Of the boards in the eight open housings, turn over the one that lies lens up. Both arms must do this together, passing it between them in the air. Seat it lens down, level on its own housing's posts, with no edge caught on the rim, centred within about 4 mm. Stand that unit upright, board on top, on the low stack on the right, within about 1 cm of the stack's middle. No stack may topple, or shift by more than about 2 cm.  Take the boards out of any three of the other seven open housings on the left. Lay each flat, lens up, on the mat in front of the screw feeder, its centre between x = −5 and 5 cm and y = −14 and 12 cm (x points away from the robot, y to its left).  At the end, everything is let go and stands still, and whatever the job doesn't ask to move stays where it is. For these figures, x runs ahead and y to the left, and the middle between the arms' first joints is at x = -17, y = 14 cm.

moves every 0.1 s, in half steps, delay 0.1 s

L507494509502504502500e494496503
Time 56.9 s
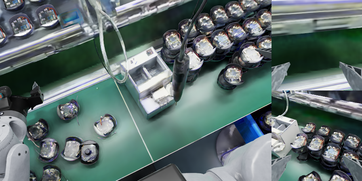C569 R590632339433559545556502583082e622584235 L412659313474555579596502530083e427646188

L527480533505518507500e472488515
L552466558511534515500e447472529
L569460569512546523500e426454537
L578468562507556531500e416436540
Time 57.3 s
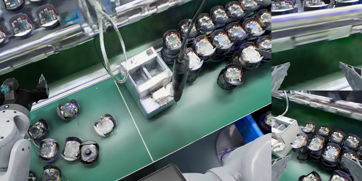C569 R590632339433559545556502583082e622584235 L420654321485549586599507513083e420642191

L566484543502560538500e412418535
L544506519498558542500e419406524
L513520495492554541500e430402513
L482532476486546539500e445404503
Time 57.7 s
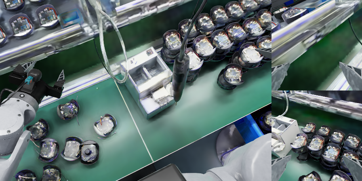C569 R590632339433559545556502583082e622584235 L434654328511549587591531471082e405627197

L460540462482534534500e458416494
L456538459483522528500e473434489
L465522472490512517500e487460491
L483508488495504508500e494484495
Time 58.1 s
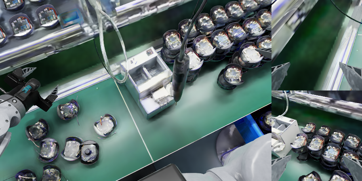C569 R590632339433559545556502583082e622584235 L428660321518560578573544448082e397612197

L492502497
hold
hold
hold
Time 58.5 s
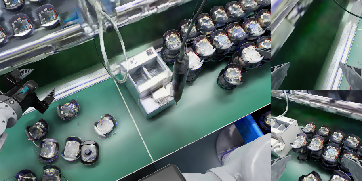C569 R590632339433559545556502583082e622584235 L427661320518562577572545447082e396610196

L512502497500506500500e500500502
L547500495500520502500e499500510
L592500489500536504500e496500522
L633500477499554508500e495498534
L657506456497568514500e494496544
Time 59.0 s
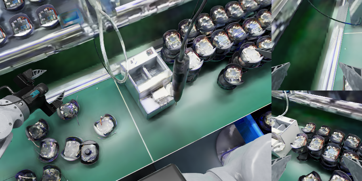C569 R590632339433559545556502583082e622584235 L443662317533563570555547431082e396610200

L662512430494578521500e495490552
L649522402491586529500e494484558
L618532383490590539500e494476560
L575544373489588547500e494468562
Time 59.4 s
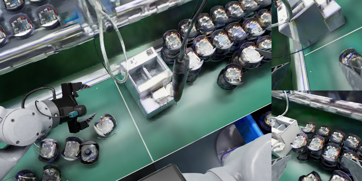C569 R590632339433559545556502583082e622584235 L469666301551575543505547412082e395607209

L529548370489586553500e496460558
L484546382490580557500e497454552
L448536402492570559500e499452546
L429524424492558558500e500454540
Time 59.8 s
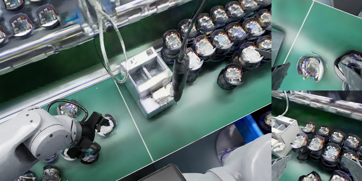C569 R590632339433559545556502583082e622584235 L471676276532594509439528426082e394600220

L427512448495548550500e503458532
L437504467496536538500e502466522
L460500482498520522500e501480510
L484500494499508508500e500492504
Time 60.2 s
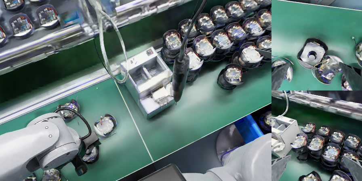C569 R590632339433559545556502583082e622584235 L457679266501600500414501449082e395593225

hold
hold
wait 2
L508500503500502498500e501498506
L527504509503508494500e506490525
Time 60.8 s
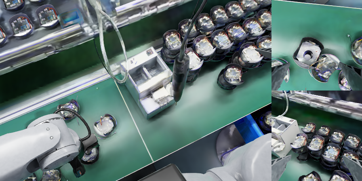C569 R590632339433559545556502583082e622584235 L457679266500600500413500450082e395592227

L549508513503518490500e515476548
L565512513503526488500e525462569
L567514509503530490500e538446582
L560520502501532492500e551432590
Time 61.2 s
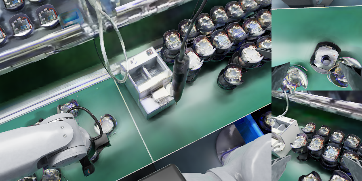C569 R590632339433559545556502583082e622584235 L470681268510600502407510464082e400584238

L542524498498532496500e565418589
L515528495498528502500e578408582
L486528499499524508500e589402569
L459524504501520512500e597404554
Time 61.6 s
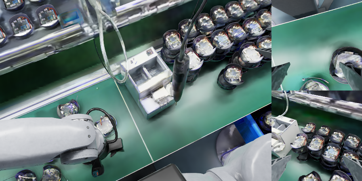C569 R590632339433559545556502583082e622584235 L476686267513599498402512483082e414568254

L440516512501514514500e598410540
L428508521502510516500e594422526
L427500527504506517500e583436514
L437494524505502515500e566454507
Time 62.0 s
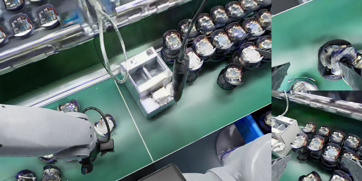C569 R590632339433559545556502583082e622584235 L465689270504600499401504490082e431554260

L460494516503502510500e542472502
L483498506e518490502
hold
hold
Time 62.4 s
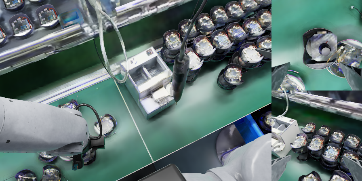C569 R590632339433559545556502583082e622584235 L460688272500600500400500492082e437550262

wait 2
L500520500500498498494
L500542500500498498494
L500544496
L502536496
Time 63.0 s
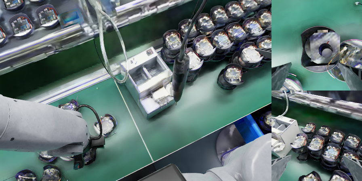C569 R590632339433559545556502583082e622584235 L459694273500600500400500490077e437553264

L502520498500502500495
L500508498500502500495
L500502500500500500492
L500502500500500500495
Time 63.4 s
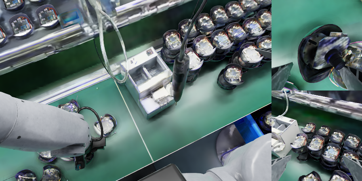C569 R590632339433559545556502583082e622584235 L459696272500600500400500491070e437557266

L502502498500500500492
L500502498500500500494
L500502498500500500490
L500502500500500500493
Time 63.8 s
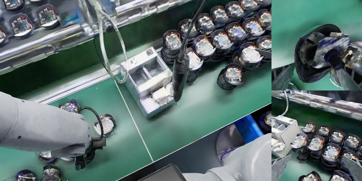C569 R590632339433559545556502583082e622584235 L460696272500600501400500491061e437557266

L500492500
L500482500
L510482503500486500500
L520486504500472500500
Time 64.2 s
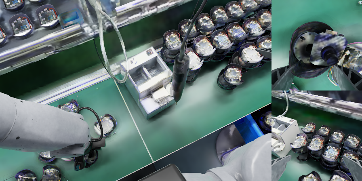C569 R590632339433559545556502583082e622584235 L459695272500600500401500489056e437556265

L528490505500466498500
L530494505500466498500
L536496506500464498500
L540498506502464498500
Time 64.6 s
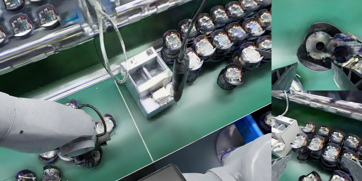C569 R590632339433559545556502583082e622584235 L464693272499600499406499465056e436556265

L542498506502464498500
L544498504500464498500
L546500507500464498500
L548502505500464498500
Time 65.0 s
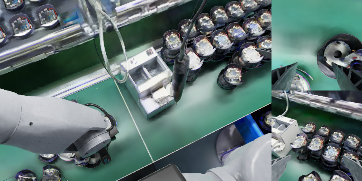C569 R590632339433559545556502583082e622584235 L473693273499600500421500439056e435561267

L548502505500464498500
L548502505500466498500
L548504505500466498500
L548504505500464498500
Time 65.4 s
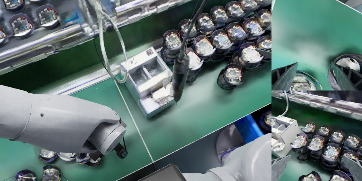C569 R590632339433559545556502583082e622584235 L481693274499600500440500420056e434567269

L546504505500464498500
L544506504500464498500
L538508502500464498500
L534508501500464498500
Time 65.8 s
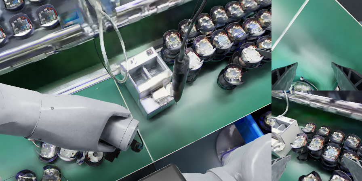C569 R590632339433559545556502583082e622584235 L488694275499600500463500407056e434575271

L530510503500466498500e503534506
L528514503498468498500e509528507
L514508503500484500500
L508502501
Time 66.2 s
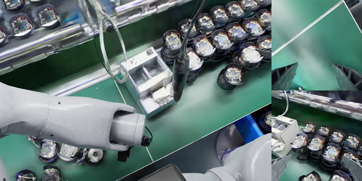C569 R590632339433559545556502583082e622584235 L492696275500600500482500402056e434581272

L504500502500500500521
L502500502500500500521
L502498500500500500512
hold
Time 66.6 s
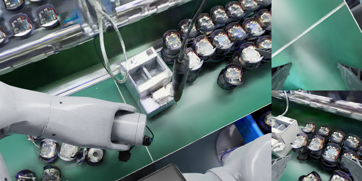C569 R590632339433559545556502583082e622584235 L493697275499600500483500401076e434582272

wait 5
L500476500
L500452500
L480456500497490490500e472438477
L460470494494482479500e444442458
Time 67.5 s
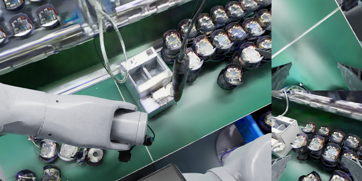C569 R590632339433559545556502583082e622584235 L494690274504600498485498401076e430577269

L438478494494478481500
L441480488490478479500
L462488494495486487500
L466490497495486491500
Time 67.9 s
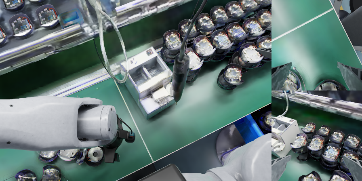C569 R590632339433559545556502583082e622584235 L485686273517598494496495400076e420570261

L471488491493486487500
L464488494495486487500
L476494496497492492500
L480494496497492494500
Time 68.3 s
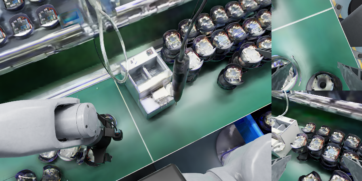C569 R590632339433559545556502583082e622584235 L479684271526596492504491400076e412568252

L482494496497492494500
L480494496499492494500
L482496496499494494500
L484496494497494494500
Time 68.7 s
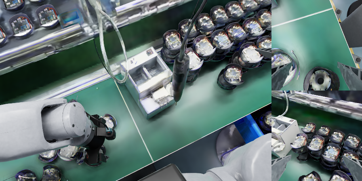C569 R590632339433559545556502583082e622584235 L476683271531595492508489401076e408568248

L484494496496494496500
L484496498498494496500
L490498501
L494500499
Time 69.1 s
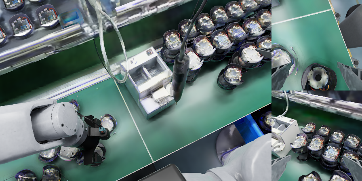C569 R590632339433559545556502583082e622584235 L475682270534594492511487401076e406568245

hold
hold
R504520484498504500500e497500486
R508570444490512497500e489500453
R501620394482520498500e475498413
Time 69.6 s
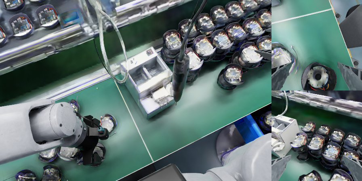C569 R590635337434560545558502581082e621584231 L474682270534594492511487401076e406568244

R480638357479528506500e457498387
R455622351483530512500e446498382
R440586375488528515500e442498398
R452544423495520512500e457498431
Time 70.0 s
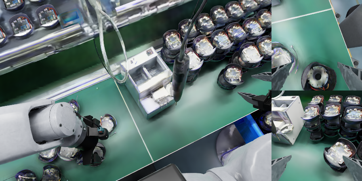C569 R585660312440563550571513569082e614583214 L474682270534594492511487401076e406568244

R477514468497510506500e479498470
R495502491
hold
hold
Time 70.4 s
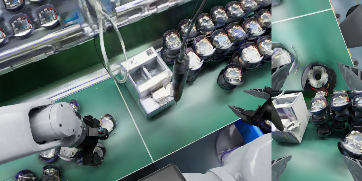C569 R580663305441562552575517564082e609583206 L474682270534594492511487401076e406568244

hold
R492508495498498500500e500504500
R469526485496492502500e502516502
R436548473492486501500e506532505
R403562462490478503500e507548509
R376566453491470505500e509560515
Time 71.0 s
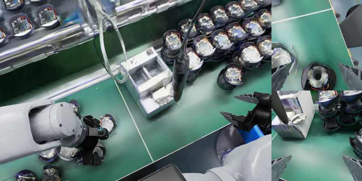C569 R572671301438564545571520568082e610588207 L474682270534594492511487401076e406568244

R356566449494464503500e508570521
R343556446496460502500e506576525
R337540445502456502500e503578530
R341526446508456501500e501578534
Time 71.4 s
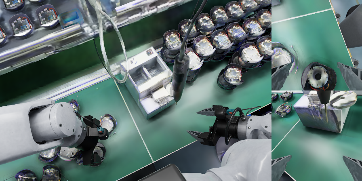C569 R545685289430567525551524583082e611601211 L474682270534594492511487401076e406568244

R350512451514456499500e498574538
R362498458518458500500e496568542
R381488466522462498500e496560542
R400480472522468500500e496550540
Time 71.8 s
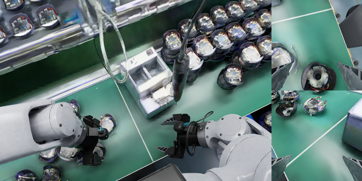C569 R515688278427568508522512597082e610615218 L474682270534594492511487401076e406568244

R420478478520474500500e495540534
R443482486516482500500e495530526
R465486492510490501500e498516518
R486494499506496501500e499506508
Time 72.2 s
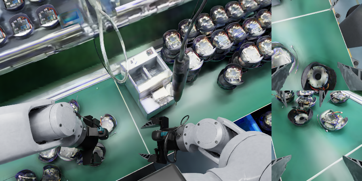C569 R503685274426567506509501600082e609621223 L474682270534594492511487401076e406568244

hold
hold
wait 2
L471498493502508496500
L441498488507516491500
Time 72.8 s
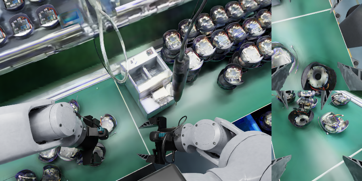C569 R502685274426567507509500600082e609622224 L473682270535593492509488401076e405567243

L435498489507512493500
L435500491507510495500
L436502494507510495500
L440504494505508494500
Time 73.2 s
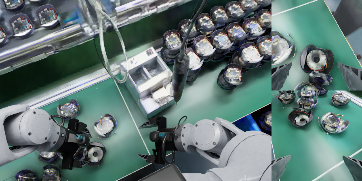C569 R502685274426567507509500600082e609622224 L459682267539592492497493400076e401565233

L458504496504504496500
L466504497504504496495
L470504497505508494495
L472504499502506496500
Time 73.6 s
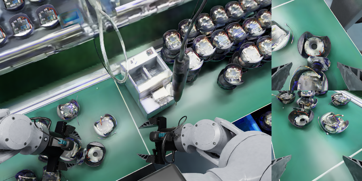C569 R502685274426567507509500600082e609622224 L453682266542590493492496400074e398565227

L476504498502504498500
L482504498502504498500
L484502498502504498500
L484502498502504498500
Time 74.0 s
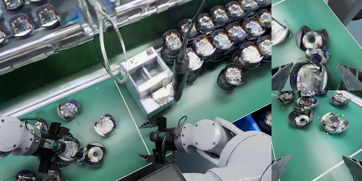C569 R502685274426567507509500600082e609622224 L448683266544590493487498401072e397566225

L484502498502504496500
L486504499
L492502499
hold
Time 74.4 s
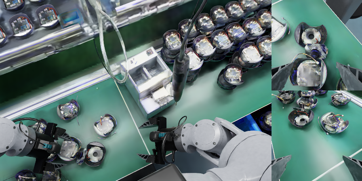C569 R502685274426567507509500600082e609622224 L446683265545589493485500401072e397567223

hold
hold
L506508501491498507461
L510518501483494512461
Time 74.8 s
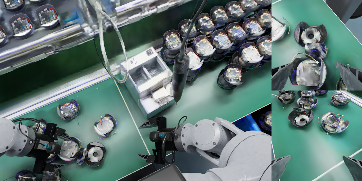C569 R502685274426567507509500600082e609622224 L446684265544589492486498401065e397567224

L510512503489498509474
L510512503489498509493
L510512503487494511500
L512512503487496509500
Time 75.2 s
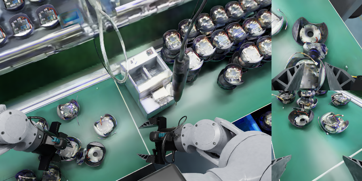C569 R502685274426567507509500600082e609622224 L447686265538591485491488401033e400567232

L510512503487496509500
L510512503487496509500
L512512503487496509500
L510510503491498507500
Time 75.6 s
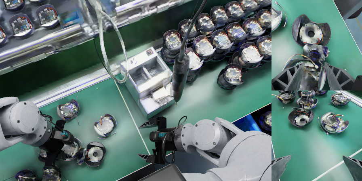C569 R502685274426567507509500600082e609622224 L449689266533592478496478403033e403568239

L506504503
hold
hold
hold
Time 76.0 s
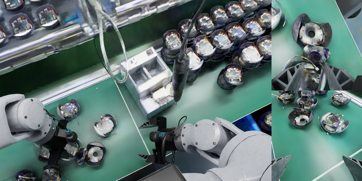C569 R502685274426567507509500600082e609622224 L449689266531592475497475403033e404569242

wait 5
L506512497
L511524493
L509524491
L505518494
L502512498
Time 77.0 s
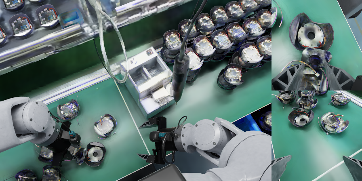C569 R502685274426567507509500600082e609622224 L451693265531592475497475403033e405571244

L502508498
L502504498500500500476
L500502500500500500476
L500502502502500500486
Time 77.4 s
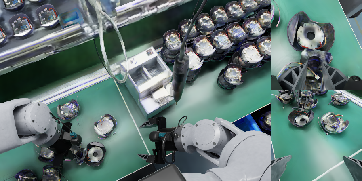C569 R502685274426567507509500600082e609622224 L451694264531592475497475403020e405572245

L500500502502500500492
L500500500500500500492
L500500500500500500492
hold
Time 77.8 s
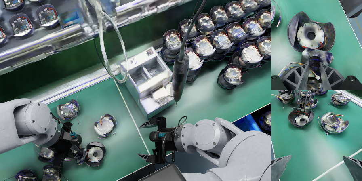C569 R502685274426567507509500600082e609622224 L451694264531592475497475403017e405572245

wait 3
L506492499
L512484497
L517474496
L519470496
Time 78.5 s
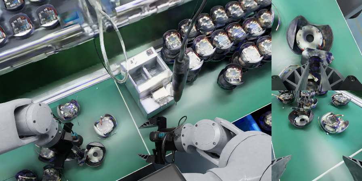C569 R502685274426567507509500600082e609622224 L453693264531592475497475403017e405570244

L518462498
L518456500
L518452504
L518450506
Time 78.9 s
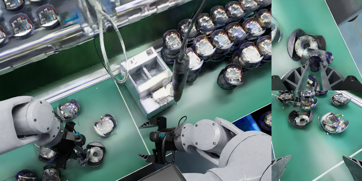C569 R502685274426567507509500600082e609622224 L457684263531592475497475403017e405566242

L512468505
L504488502
hold
hold
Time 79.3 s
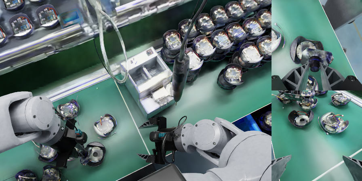C569 R502685274426567507509500600082e609622224 L458680264531592476497475403017e406563241

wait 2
L527500509505506509490
L556500520513512515490
L563498516511516513490
L561504512511518515490
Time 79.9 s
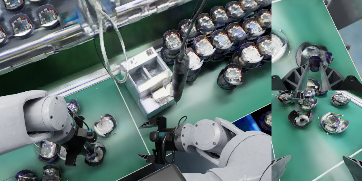C569 R502685274426567507509500600082e609622224 L464680267523595480495480402017e410562246

L564510519514520520490
L553508509511518513490
L549514509511518515490
L551522515516518522490
